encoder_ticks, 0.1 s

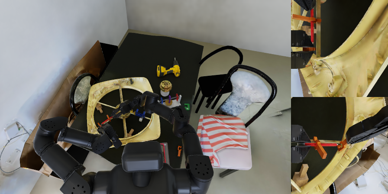R joints -73 -7 87 -51 -18 -19 53, 498 209 93, -9 73 -68, 68 54 49, 6. L joints -118 50 -150 -144 -59 54 -92, 401 284 110, 58 44 -69, -61 79 -1, 8. Camera -105 -22 1185, 57 -1 -82, -4 -100 -2
1215,1973,3040,1473,1847,1833,2653,6,707,2613,339,407,1379,2666,997,8

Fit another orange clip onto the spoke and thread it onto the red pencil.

1215,1973,3040,1473,1847,1833,2653,0,719,2607,334,414,1371,2675,999,0
